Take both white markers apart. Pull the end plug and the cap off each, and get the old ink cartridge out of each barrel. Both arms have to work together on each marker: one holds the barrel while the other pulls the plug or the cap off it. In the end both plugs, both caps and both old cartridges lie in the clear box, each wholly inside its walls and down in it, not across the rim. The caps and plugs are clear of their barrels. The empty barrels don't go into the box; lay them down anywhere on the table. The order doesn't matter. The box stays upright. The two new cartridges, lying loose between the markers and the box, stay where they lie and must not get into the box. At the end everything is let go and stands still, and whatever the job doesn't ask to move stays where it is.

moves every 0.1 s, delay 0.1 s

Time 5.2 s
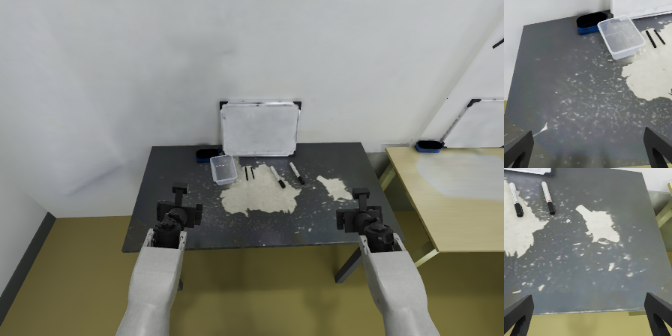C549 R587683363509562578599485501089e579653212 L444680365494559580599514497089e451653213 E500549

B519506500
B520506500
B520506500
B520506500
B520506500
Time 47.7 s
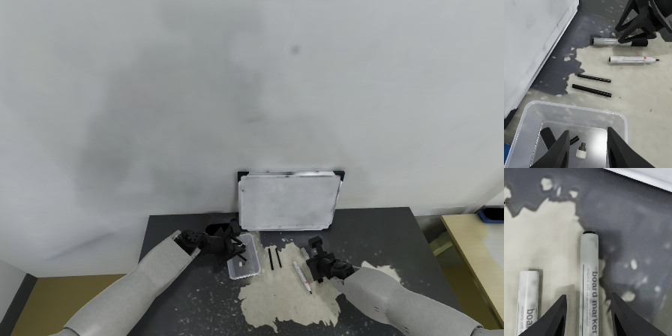C549 R560744345477582553592500540035e623634245 L494712343576561522535490407030e410638240 E500549

R497510501 L501488493505511492500
R501507501 L501491495504508495500
R500505500 L498493497503506495500
R499503500 L499492496503508494500
R498503499 L500492495503508494500
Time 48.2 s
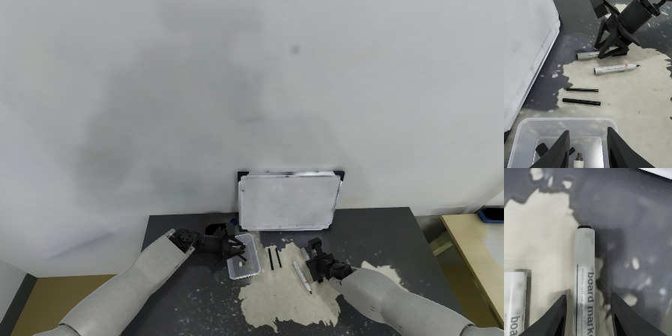C549 R560748345477582553592500540035e620635246 L494708340585551513520493402030e409637241 E500549

R500502499 L499495499502504497500
L500495499502504497500
L500494496503506496500
L500494496503506495500
L501493497503506495500
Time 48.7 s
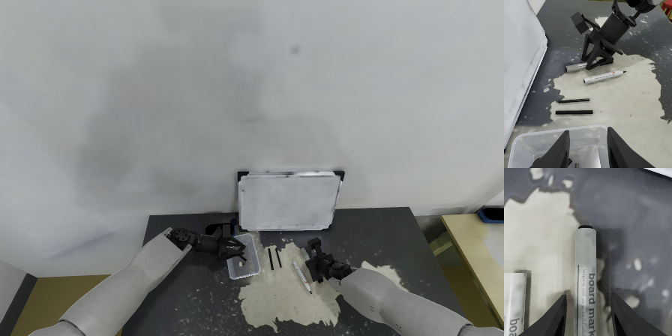C549 R560749345477582553592500540035e619636246 L494705338590544507509497400030e409636242 E500549

L500496498501504497500
R500500499499500500464 L501497500
R500500500499500500464 L502499500
R500500500500500500479 L501500500
R500500500500500500483
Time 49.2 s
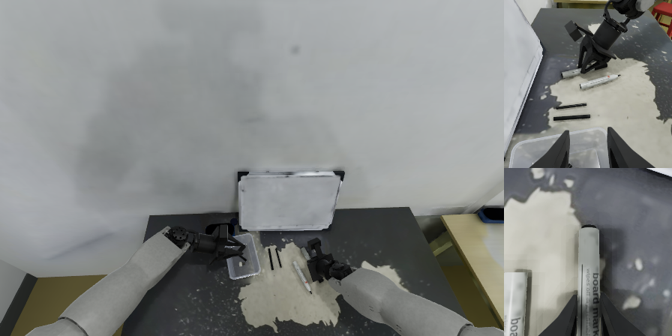C549 R560749345477582553592500540018e620635246 L494703338591541504505498400030e409636243 E500549

R500500500500500500483
R500500499500500500483
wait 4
R500489500 L501499500
R499478499 L502500500
R491471498501493502490 L503500500
R492472497502488503490 L505501500501501500500
R491475500504485504490 L506502499
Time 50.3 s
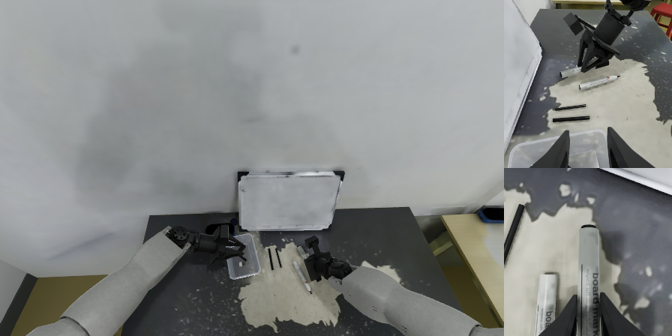C549 R555741344471581551589502546018e623633246 L495703337591540503504498400030e409636244 E500549

R487479500504483505490 L507502500501501499500
R483482499505481506490 L508503499
R482481499505481506490 L508503500500501499500
R481480500505481506490 L509503499
R481480501505482506490e502495508 L509503500501501499500
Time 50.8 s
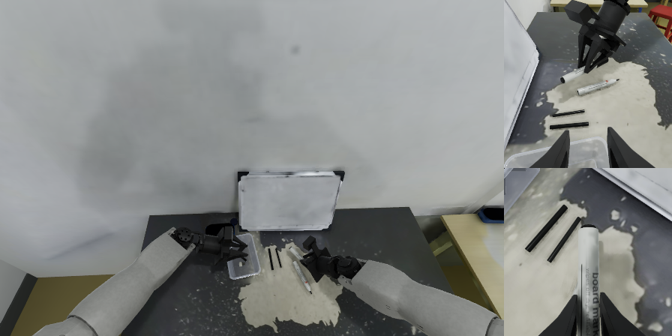C549 R548733341449574543569506572018e630627249 L498705337592539502503498400030e412637244 E500549

R481481501505482505490e500496508 L509503499
R481484498504482505490 L508503499501501499500
R481482500505481506490 L506502500
R482482502505482506490 L504502500
R482482501505482506490 L503501500
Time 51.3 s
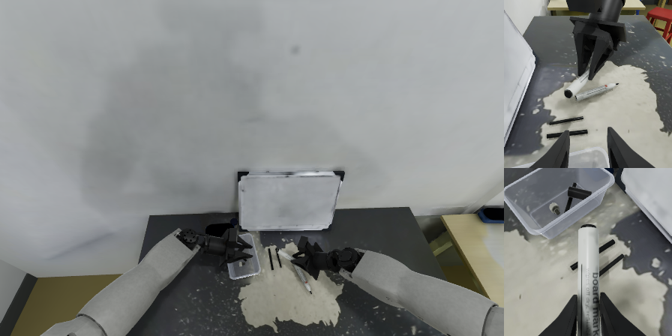C549 R538725338429565527541506591018e630625253 L502706336593537501501499400030e414639245 E500549

R479482500505481506490 L502501500
R486488502503489503490
R489489504503491503490 L503502501
R489490500503489504490 L504503501
R489491499503489503490 L505502500
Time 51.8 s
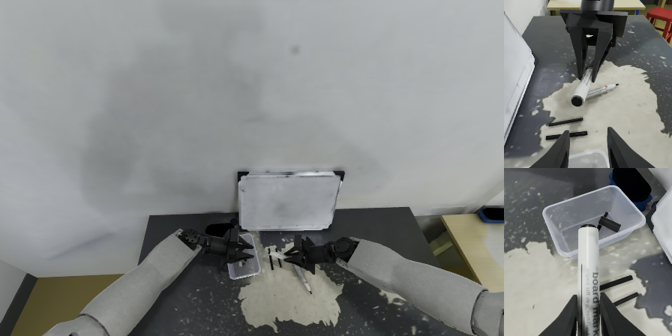C549 R530719337420558512516503599018e627624259 L503706336593537501501499400030e415639245 E500549

R491492502502494502490 L504501500
R492493502501495502490 L504502500
R494495500501495502490 L506503501
R495496501502495501490 L507503500
R495495501502495501490 L508502500
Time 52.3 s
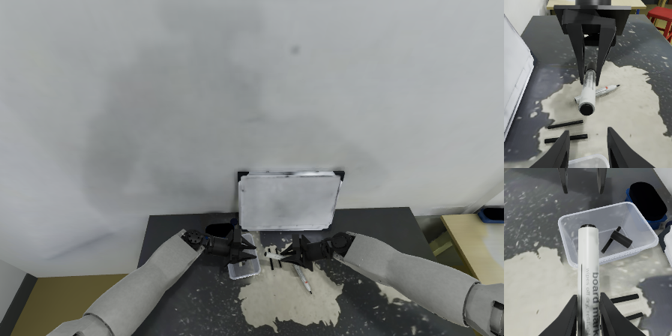C549 R527716336417555503505501600018e625624262 L506707336593537501501499400030e417640246 E500549

R497496501501497501490 L507503500
R498497502e498503498 L506503501
R500499502e498503497 L505502501
L502501501
hold
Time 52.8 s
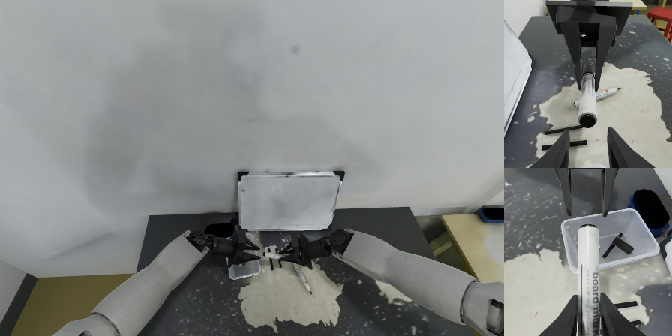C549 R526715336416555501501500600018e624624263 L509708336593537500501499400030e419640246 E500549

hold
hold
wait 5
L503500500
L506501500
L506501500
